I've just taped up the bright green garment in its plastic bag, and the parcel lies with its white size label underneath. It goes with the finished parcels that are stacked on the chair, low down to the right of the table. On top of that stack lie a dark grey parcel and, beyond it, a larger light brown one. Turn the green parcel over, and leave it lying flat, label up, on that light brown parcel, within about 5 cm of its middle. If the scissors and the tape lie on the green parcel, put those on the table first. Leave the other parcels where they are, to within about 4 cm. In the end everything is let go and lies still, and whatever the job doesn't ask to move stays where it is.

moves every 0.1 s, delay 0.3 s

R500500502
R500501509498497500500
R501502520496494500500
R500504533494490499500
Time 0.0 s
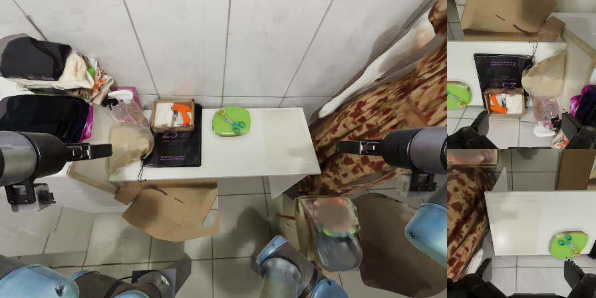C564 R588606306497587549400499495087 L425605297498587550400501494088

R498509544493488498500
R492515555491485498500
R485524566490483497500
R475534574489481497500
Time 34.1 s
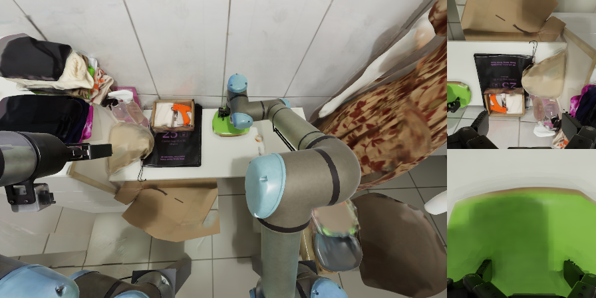C564 R517706392500598518400500495087 L425605297498587550400501494088

R500500484
R500500483500503500500
R500501487
R499501487
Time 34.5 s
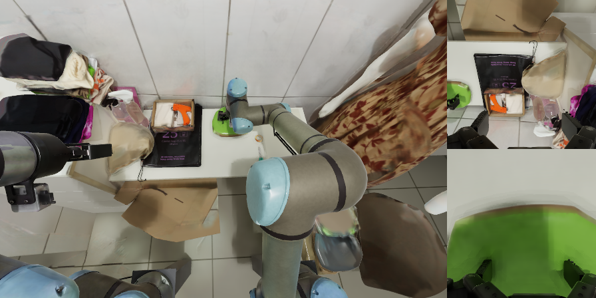C564 R517706387500598518400500498087 L425605297498587550400501494088

R500501486500501500500
R500500483500502500500
R500500488
R500500488
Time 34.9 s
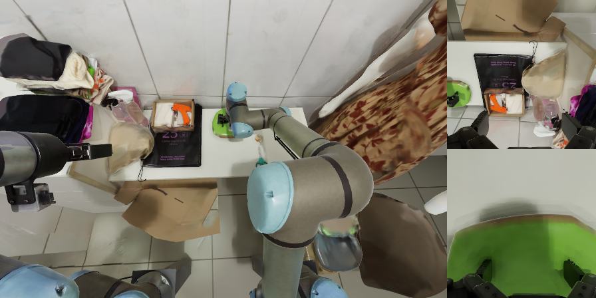C564 R517706382500598518400500500087 L425605297498587550400501494088

R500501486500502500500
R500500483
R499500487
R500500488500501500500
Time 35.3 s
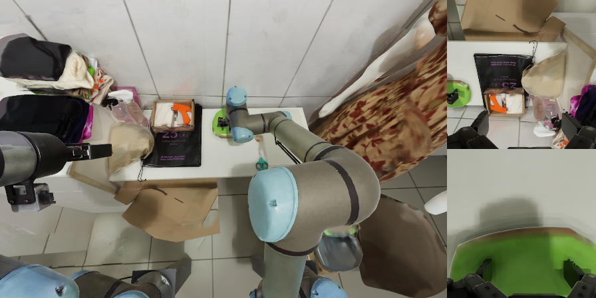C564 R517706377501598518400500502087 L425605297498587550400501494088

R500501486500502500500
R500501483
R499501487
R500500488500502500500
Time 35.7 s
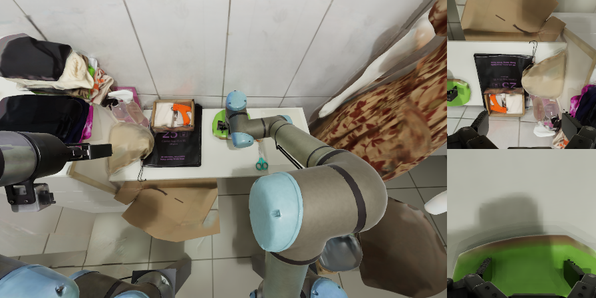C564 R517706372501598518400500504087 L425605297498587550400501494088

R500500487
R500500484500502500500
R500500488
R500499488500502500500
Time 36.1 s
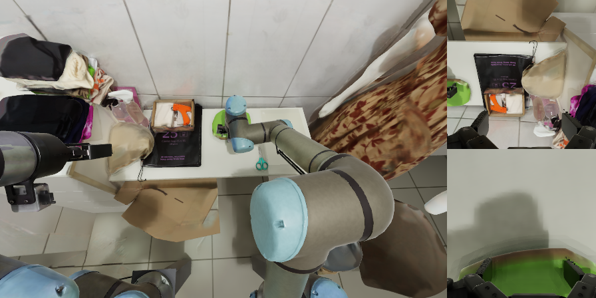C564 R517706367502598518400500506087 L425605297498587550400501494088

R500500487
R500500484500502500500
R500501489
R500501489500502500500
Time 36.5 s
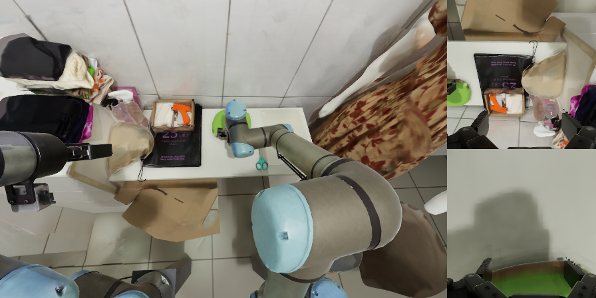C564 R517707362502598517400500508087 L425605297498587550400501494088

R499501488
R500500484500502500500
R500500489
R500501489501502500500
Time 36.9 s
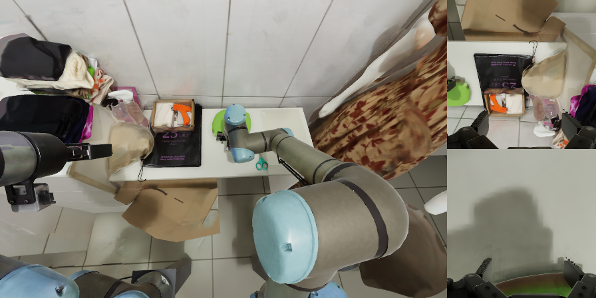C564 R517707357502599517401501510087 L425605297498587550400502494088

R499501488
R499501484500502500500
R500500489
R500501489500502500500
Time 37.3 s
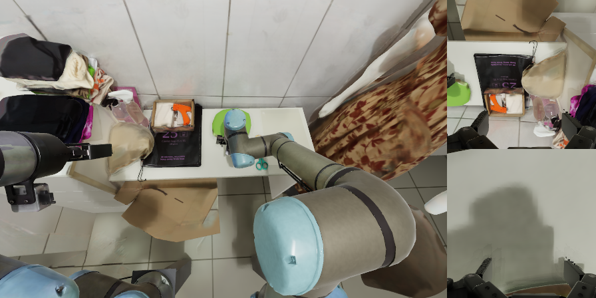C564 R516708352503598517401501512087 L425605297498587550400502494088

R500501487
R500501484501502500500
R500501489
R500501489500502500500
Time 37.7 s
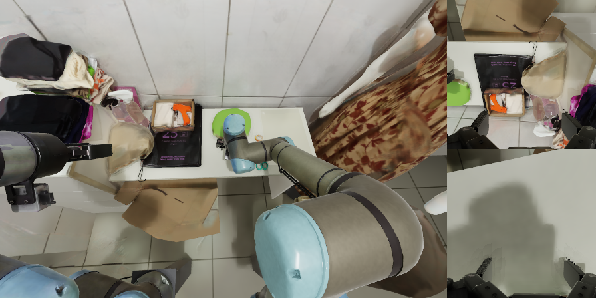C564 R516708347503599517401501514087 L425605297498587550400502494088

R500501488
R500501484500502501500
R500501488
R499501490500502500500
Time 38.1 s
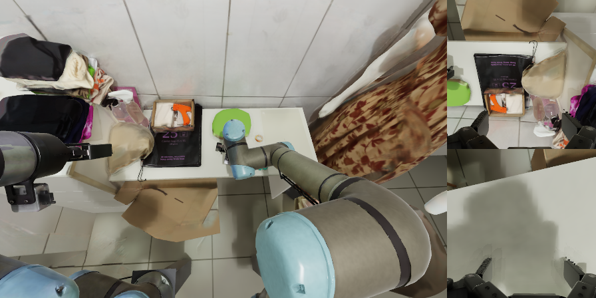C564 R516709343504598517401501516087 L425605297498587550400502494088

R499501491
R500501489500502500500
R500501490
R500501491
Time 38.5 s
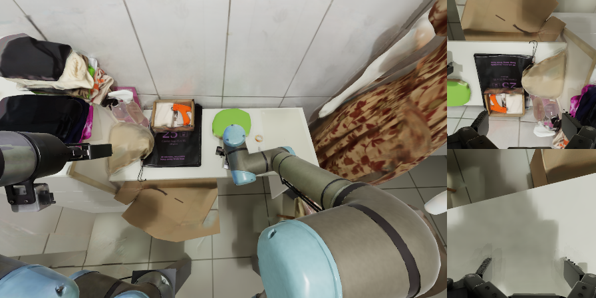C564 R516710338504598517402500518087 L425605297498587550400502494088

R500501495
R500501495
R500501495
R500502494
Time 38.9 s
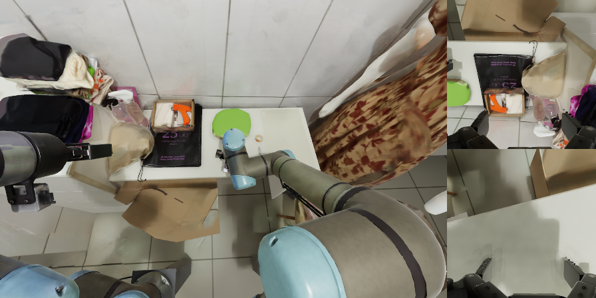C564 R516710335504599517402500520087 L425605297498587550400502494088

R500501495
R499501496
R499501496
R500501496
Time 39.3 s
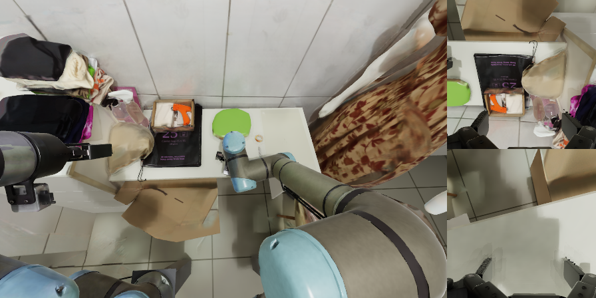C564 R517711333504599517402500520087 L425605297498587550400502494088

R500501497
R500501497
R500501498
R500502497
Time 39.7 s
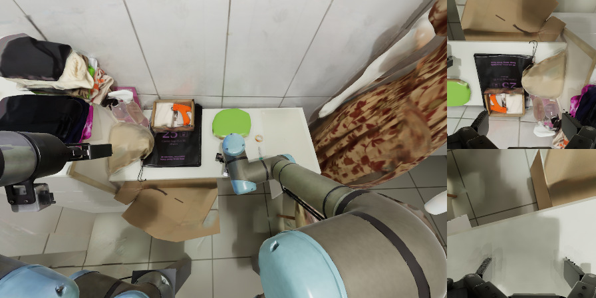C564 R516712331504599517402500520087 L425605297498587550400502494088

R500502498
R500502498
R500502498
R500502498
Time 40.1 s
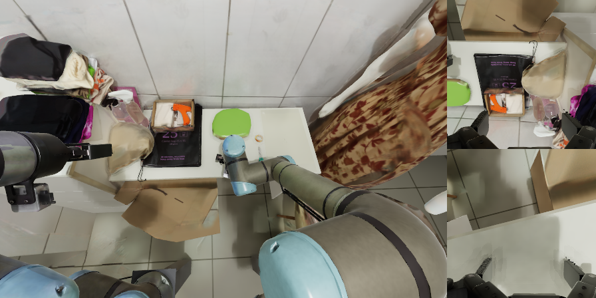C564 R516712330504599517402500520087 L425605297498587550400502494088

R500502497
R500502498
R500502498
R500502498
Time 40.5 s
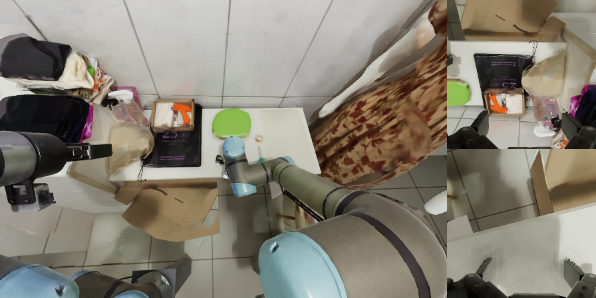C564 R516713329503598517402500520087 L425605297498587550400502494088

R500503497
R500502498
R500502499
R500502500
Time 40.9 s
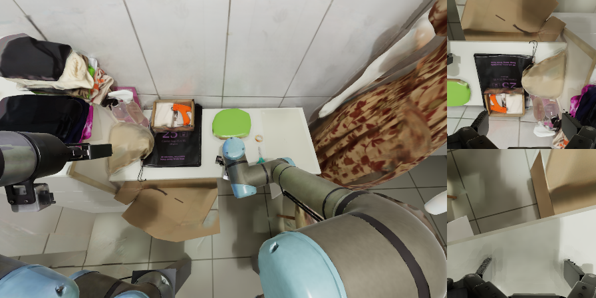C564 R516714329503598517402500520087 L425605297498587550400502494088

R500502500
R500500500
R500500500
hold
hold
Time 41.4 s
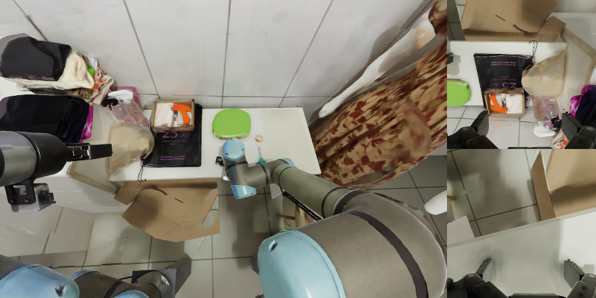C564 R516714328503598517402500520087 L425605297498587550400502494088

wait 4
R500489515501498500500
R500479529503496500500
R500470541504495499500
R500471540504495499500
R500470541504495499500
R501471541504494500500
R500471541504494500500
